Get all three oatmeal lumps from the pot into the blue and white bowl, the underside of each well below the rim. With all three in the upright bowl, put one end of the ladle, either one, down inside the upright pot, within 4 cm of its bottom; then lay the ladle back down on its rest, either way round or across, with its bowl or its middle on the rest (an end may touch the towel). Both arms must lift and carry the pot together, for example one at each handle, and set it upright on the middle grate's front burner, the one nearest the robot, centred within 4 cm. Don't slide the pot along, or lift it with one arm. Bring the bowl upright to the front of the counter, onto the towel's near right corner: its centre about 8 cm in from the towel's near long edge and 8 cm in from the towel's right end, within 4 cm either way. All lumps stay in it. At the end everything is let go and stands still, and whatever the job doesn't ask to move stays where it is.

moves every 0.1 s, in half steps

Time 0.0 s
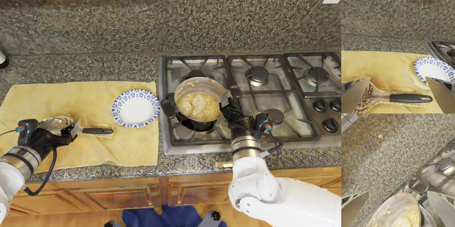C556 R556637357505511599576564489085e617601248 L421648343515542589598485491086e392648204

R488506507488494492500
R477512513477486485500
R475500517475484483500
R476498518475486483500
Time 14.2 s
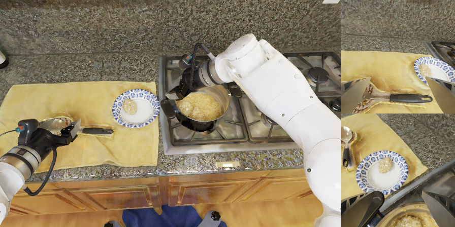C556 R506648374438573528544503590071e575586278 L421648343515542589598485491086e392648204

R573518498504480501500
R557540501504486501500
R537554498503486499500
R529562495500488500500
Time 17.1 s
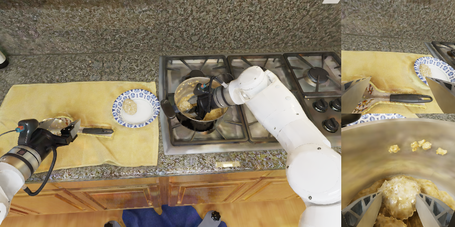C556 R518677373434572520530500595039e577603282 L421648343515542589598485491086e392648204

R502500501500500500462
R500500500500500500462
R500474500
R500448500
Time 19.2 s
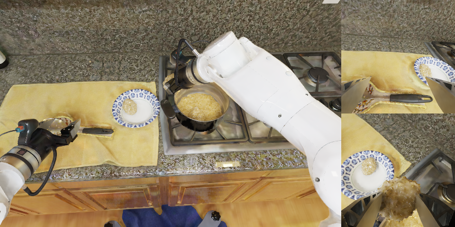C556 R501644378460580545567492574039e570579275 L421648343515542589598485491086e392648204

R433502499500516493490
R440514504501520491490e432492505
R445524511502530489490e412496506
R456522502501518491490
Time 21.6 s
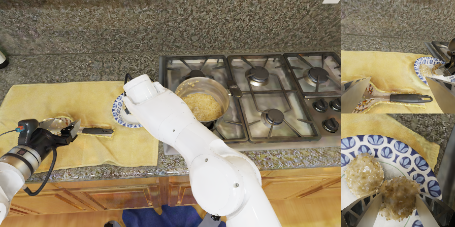C556 R476684381488586550585483549039e530603281 L421648343515542589598485491086e392648204

R500514500
R500508500500500500519
R499502502500500500519
R499498502502500501516
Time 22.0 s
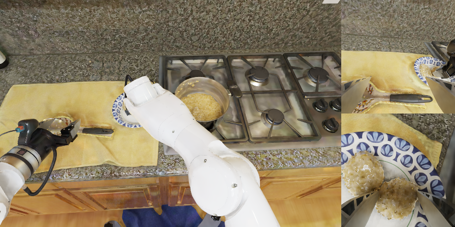C556 R476685381488586550585483549056e530604281 L421648343515542589598485491085e392648204

hold
hold
hold
hold
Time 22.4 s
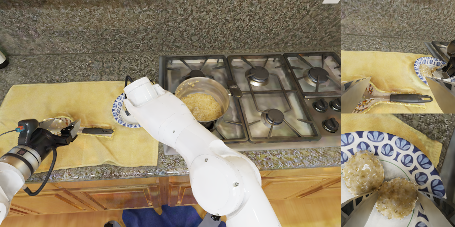C556 R476686381488586550585483549057e531603281 L421648343515542589598485491085e392647204

hold
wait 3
R503470499 L505506503497512508500
R507440497 L511512505495526516500
R506446502 L502512504494520513500e467422495
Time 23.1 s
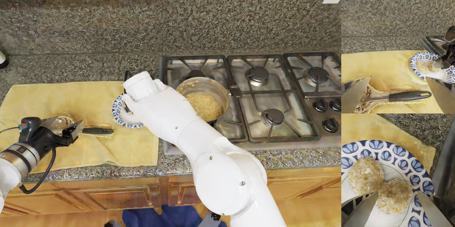C556 R477678381488585551586483549057e532599281 L423649344522545587598491480085e389642205

R510450499502502501500 L499514504493514510492e472420496
R514444493501504503500 L505516503494516513492
R518424495501506506500 L505518503494520513495
R514446497502504504500 L503512502496514507500e492470509
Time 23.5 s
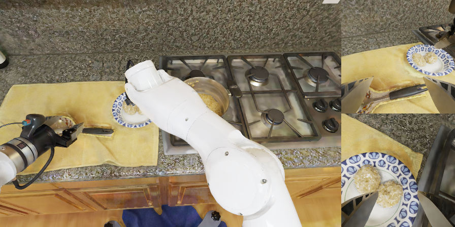C556 R479667380488585552587485546057e537590280 L425651345528550582595498469078e386631206

R516452494502504504500 L499510504497512508500e494476513
R521444490501506506500 L505514503495518511500
R528428494503506507500 L507516504494520513500
R519450496502504504500 L504508505496512507500
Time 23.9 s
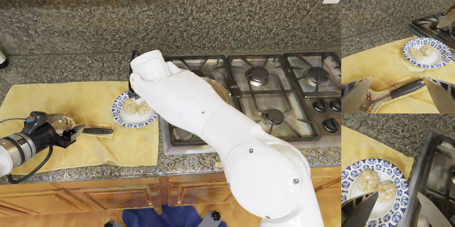C556 R484655379486583554590487543057e543582278 L426653345534554577590504457078e386629210

R531464489499506504500e527462484 L505508503496514507492
R548468482496510507500e543458483 L507510504495518511492e501490527
R568458485497514505500 L507512504494520513495e502488533
R547472490498508503500 L504510505496514509500
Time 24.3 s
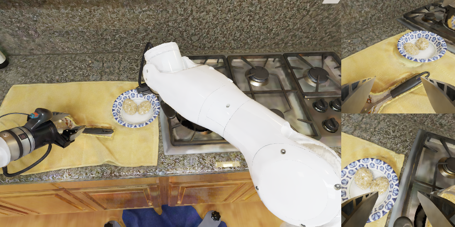C556 R492648376487584553593492537057e551575275 L427655346538559571584510446071e386628216

R546486485495508504500 L504510505496514507500
R560496478491512506500 L505510503496518509500
R576492479491516506500 L507510504495520511500
R555494486494510506500e551498495 L505508503497512508500
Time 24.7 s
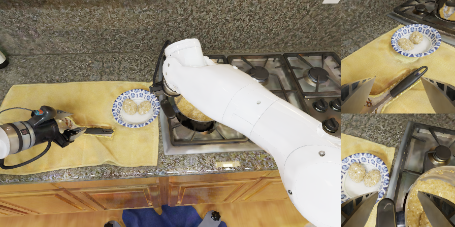C556 R503646372487586550596497529057e560571272 L428657346542564564576514436070e387628221

R552498486494510506500e553504496 L504508505497512508492
R558504478491510506500 L503512502495518511492
R570504474491512506500 L507510504495520511495
R553500482493508503500 L502508504497512508500
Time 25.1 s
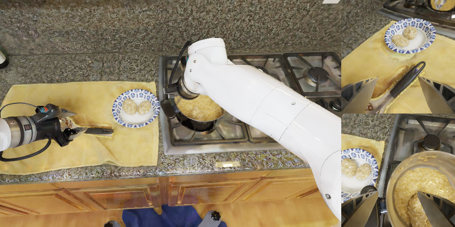C556 R513646368487588546597502523057e569571271 L429658347544568558567517428063e389627226

R553508485492510504500 L502508504496514509500
R559516479488514507500e549514494 L505510503495520511500
R575520478487518506500e558520493 L507510504495520511500
R544514484489510505500 L499510504497512508500
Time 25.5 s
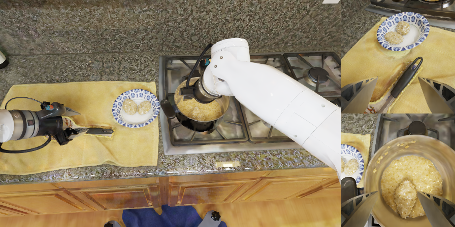C556 R526648364488590541599507513057e578573269 L431660347546574550556520419063e391625234

R523536491486506503500 L502510504496514509492
R514562493481508504500 L503512502494518513492
R519580493477512502500 L507512504494520513495e516472537
R514552497486508500500 L501508503497512508500e507476519
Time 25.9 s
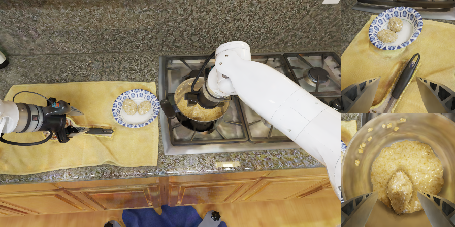C556 R530658363489594531599510506057e578578272 L432662348546578543544521413055e394622239

R502542501487502501500 L499514502496514509500
R502542504487500498500 L500516500495518511500
R502550501485500497500 L503512502495518511500
R494536501490500501500 L499508502497512508500
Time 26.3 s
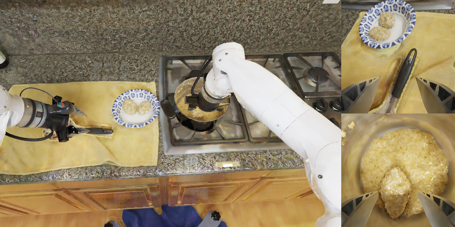C556 R531667363490597522600509504057e577589278 L432665348544583535531522408055e397618245

R493516503 L502512504495518511492e522470532
R497506501 L502518504492528519492e534460546
L501522503491530521492
L496520502493524517495
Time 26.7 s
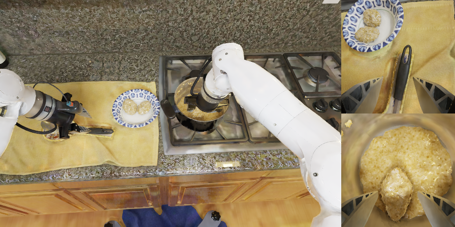C556 R531668363490597521599510504057e576590279 L434668348541588524512521403046e403613253

Re505518503 L494514501496518514500
Re507522504 L499512502494518513495
L501514503494520513500e541464532
L496516502495520516500
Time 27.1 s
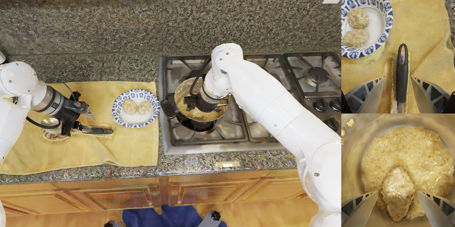C556 R530668363489597521599510504057e577593280 L435670349535593514494517402040e411609260

L487512501497510512500
R503502499 L491504499
L494500498
hold
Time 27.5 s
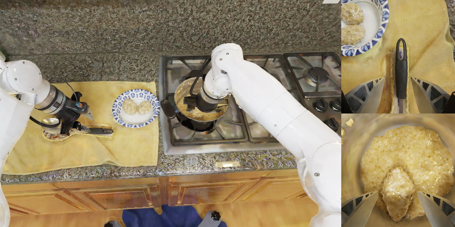C556 R530669363489597521599510504057e577593280 L434672349532594512490516402040e413607261

hold
hold
R499514497496498499500
R496526495493498500500
R490534493492500502500
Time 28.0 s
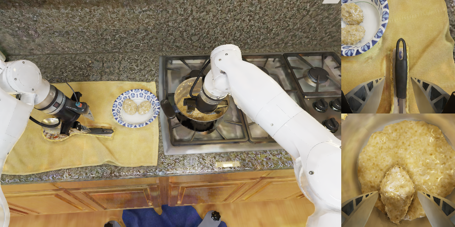C556 R530672362489598518599510505057e576595280 L434672349532594512490516402040e413607261

R489536495490500501500
R495532489493500500490e493530510
R492528483494500501490
R496514488497500501460
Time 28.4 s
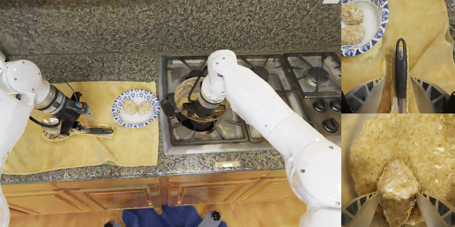C556 R529677360490599513599510504041e575599282 L434672349532594512490516402040e413607261

R497506493497500501460
R499502497499500502466
R498502499499500502470
R501502498500500500470
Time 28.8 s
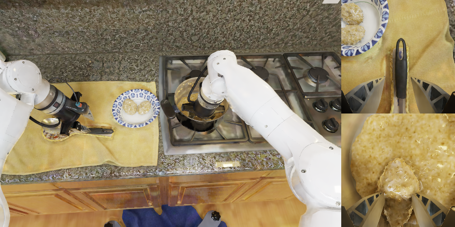C556 R529677360489599513599511505032e576600282 L434672349532594512490516402040e413607261

R501504498500500500470
R503476502504500501490
R506450506511500502490
R504420512524500504490
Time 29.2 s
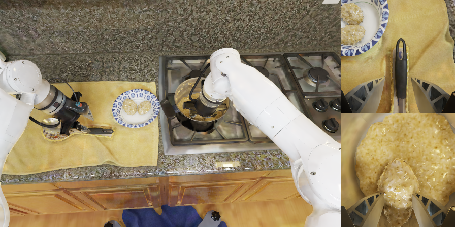C556 R530672361489598518599511505032e579597280 L434672349532594512490516402040e413607261

R499406512532500507490
R496412507530498505490
R497424505526500505490
R496458502514500504490
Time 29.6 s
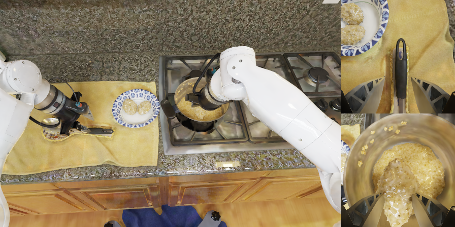C556 R530656362486592536599513507032e589593274 L434672349532594512490516402040e413607261

R497484501
hold
hold
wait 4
R489472502503500499490
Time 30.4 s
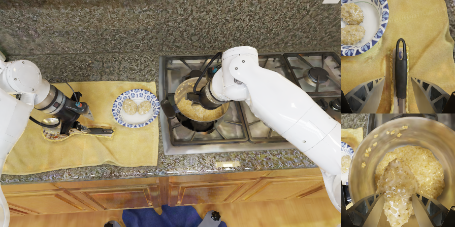C556 R529655362485592537599513507032e589592274 L434672349532594512490516402040e413607261

R476446503506500499490
R452442507508500498490
R437458509508502498490
R431470507507500500490
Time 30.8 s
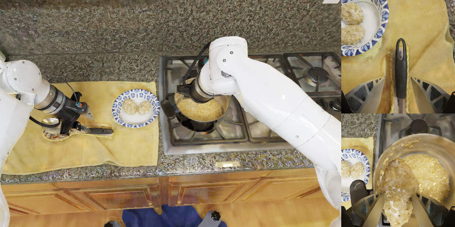C556 R520646364486590542599512507032e583588275 L434672349532594512490516402040e413607261

R430480509507500500490
R427488509506500499490
R422496509507500497490e443512525
R422500509507500497490e443518525
